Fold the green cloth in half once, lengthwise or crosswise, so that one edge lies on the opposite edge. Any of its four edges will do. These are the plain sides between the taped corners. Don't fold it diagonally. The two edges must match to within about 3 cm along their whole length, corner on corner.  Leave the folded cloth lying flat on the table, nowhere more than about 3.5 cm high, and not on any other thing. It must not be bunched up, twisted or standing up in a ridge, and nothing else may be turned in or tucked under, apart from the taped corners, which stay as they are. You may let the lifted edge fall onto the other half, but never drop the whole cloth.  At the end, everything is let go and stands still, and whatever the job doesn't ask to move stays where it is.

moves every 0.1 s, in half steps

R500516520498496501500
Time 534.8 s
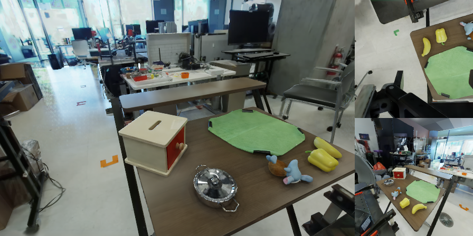C527 R597493323526595517404527494089e629395209

R503532540497494503500
R503564582494488505490
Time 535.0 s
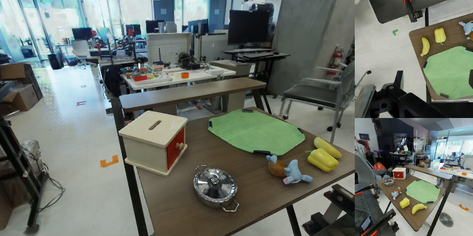C527 R596495325525595518404527493088e629395211

R510588616492482506490
R512606641488480508485
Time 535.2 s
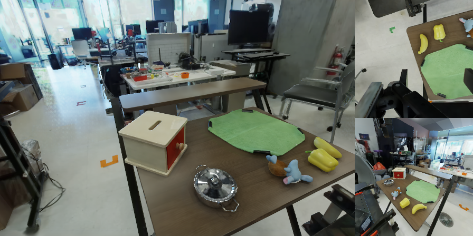C527 R597501331523596517404525489078e627394219

R509614654486478508493
R505618660486478508488
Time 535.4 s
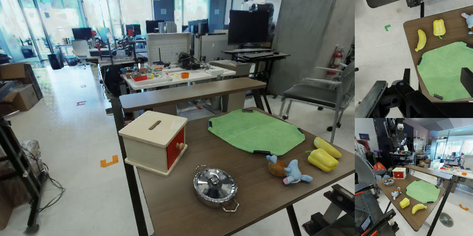C527 R598509340520597516404522484071e626393231

R502618663488476508494
R501618664488476508488
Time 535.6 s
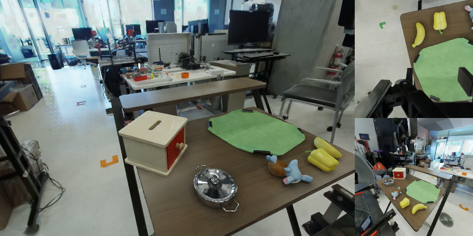C527 R599517350517598513404519478064e624395245

R502618663489476509493
R502620661489476509488
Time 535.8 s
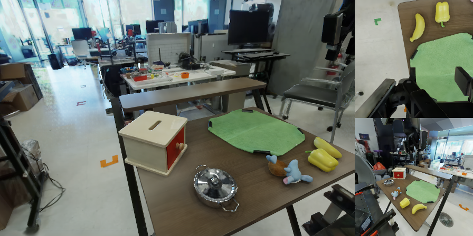C527 R599526360514598511405517472057e624399258

R503622660491476509493
R501624659491476509490
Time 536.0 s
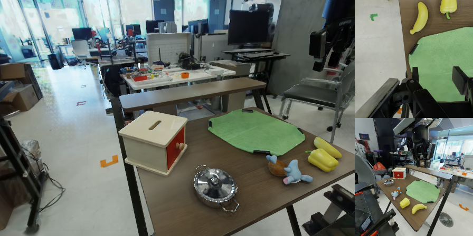C527 R600534369512599509407514467051e623405270

R499626656491476510500
R498630654490478511500
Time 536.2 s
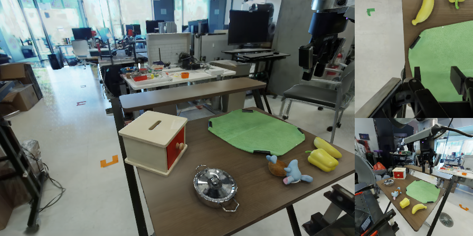C527 R601543379510599507409512461047e624413281

R498632652490478513500
R497636646490478513500
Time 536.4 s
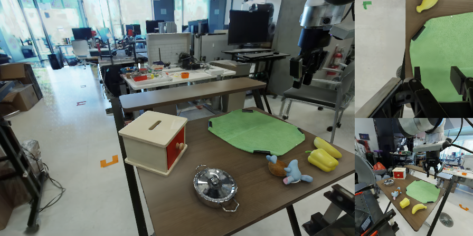C527 R602553388507600506411509456047e624422291

R494640640489478514500
R493636623488480512500
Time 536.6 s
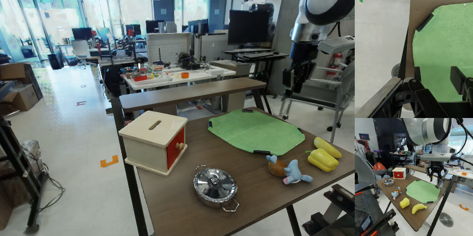C527 R602563396505600504413506451047e625433298

R493632612488482512500
R493618593493488510500
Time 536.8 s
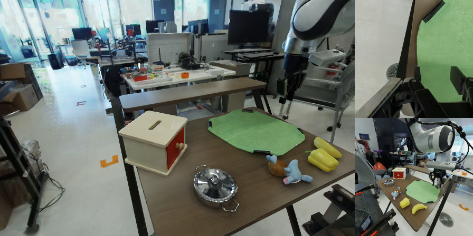C527 R603572402503600502415504448047e626445304

R491606578495492509500
R491584559498496505500
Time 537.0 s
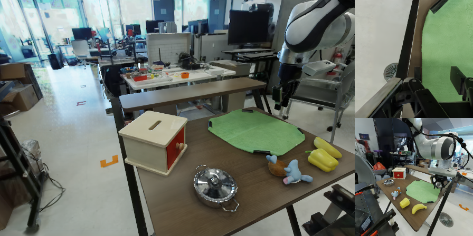C527 R603581407502600501416502446047e626455307

R492566545
R492542532
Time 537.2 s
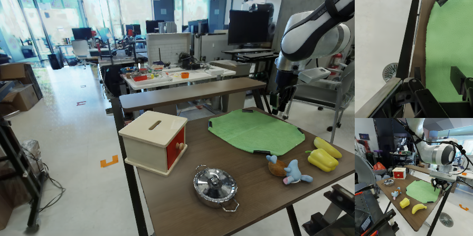C527 R603586409501600501416502446047e625461309

R491524524
R493508518
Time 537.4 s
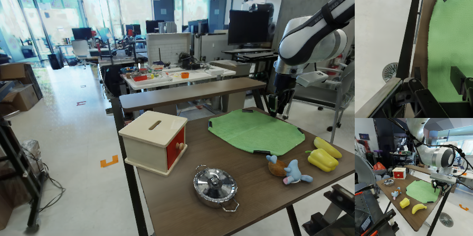C527 R602589410501600501416501446047e625464309

R493498514
R494494511
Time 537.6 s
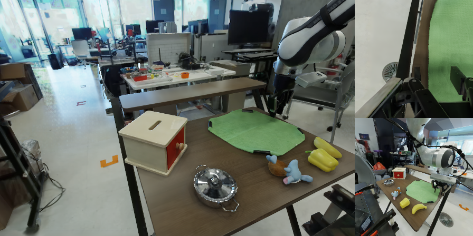C527 R602589410501600501416502446047e625465309

R495494509
R494494507
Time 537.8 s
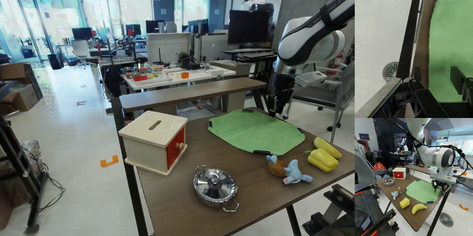C527 R602589411501600501416502446047e625466309

R494496507
R494496507
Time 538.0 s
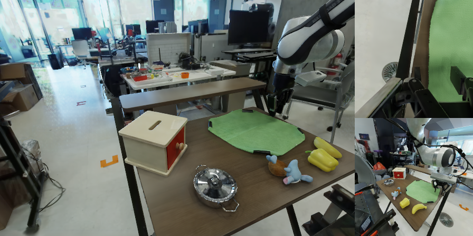C527 R602589411501600501416501446047e625466309

R495498504
hold
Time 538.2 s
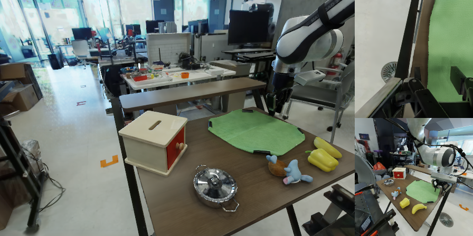C527 R601588411501600500416501445047e624467309

hold
hold
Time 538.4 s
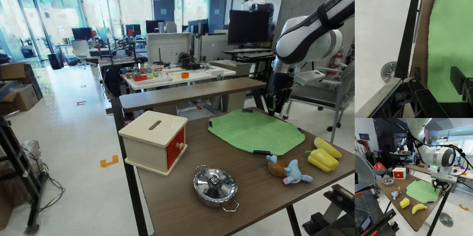C527 R601589411500600500416501445047e624467310

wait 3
R503504501
R502510504
R502514504
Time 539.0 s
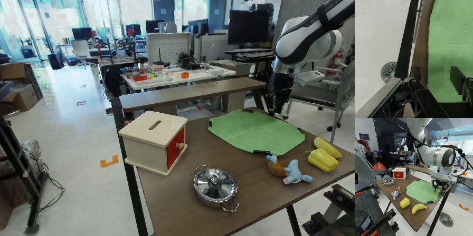C527 R601589412500600500416500445047e624468310

R501518506498498501500
R501520506
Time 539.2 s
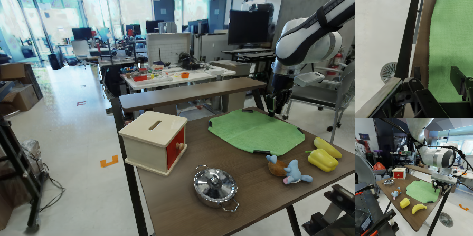C527 R602590412500600500416500445047e624469310

R500518509
R497520508
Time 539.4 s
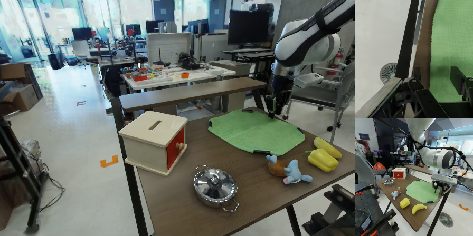C527 R602591412500600499417500445047e624471310

R496520506
R495518504
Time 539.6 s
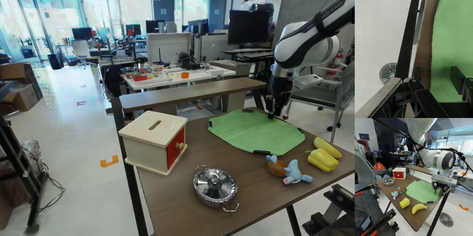C527 R602593412500600499417500445047e624472310

R497520503
R497520503
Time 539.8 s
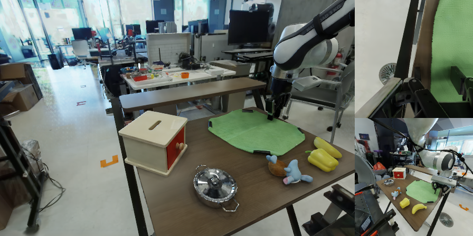C527 R602594412500600499417500445047e624474310

R500518504
R500500500
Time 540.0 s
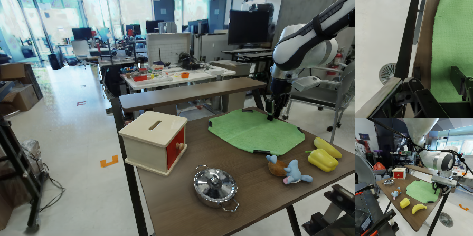C527 R601594412500600499417500445047e624474310

hold
hold
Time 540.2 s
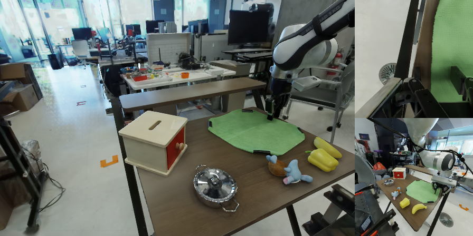C527 R601594412500600499417500445047e624474310

hold
R499500498500500500460
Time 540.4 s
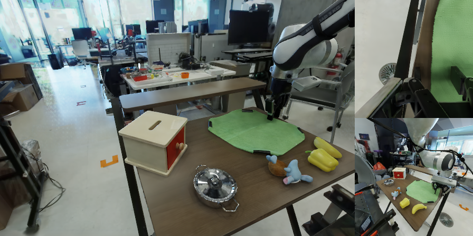C527 R601594412500600499417500445045e624474310

R499500498500500500460
R502500499500500500460
